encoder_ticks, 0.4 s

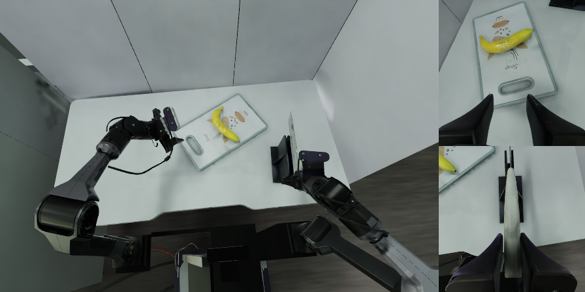R joints 38 46 -40 -20 70 47, 165 -272 207, 44 -5 -90, -11 -99 0, 19. L joints -15 95 -67 -37 43 86, 360 118 175, 34 -51 -80, -93 -30 -20, 42. Camera -12 -14 895, 40 -2 -92, -7 -100 -1
2482,2572,1592,1819,2850,2585,19,1881,3126,1289,1628,2533,3026,42

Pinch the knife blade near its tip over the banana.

2482,2581,1592,1811,2838,2588,0,1881,3126,1289,1628,2533,3026,42
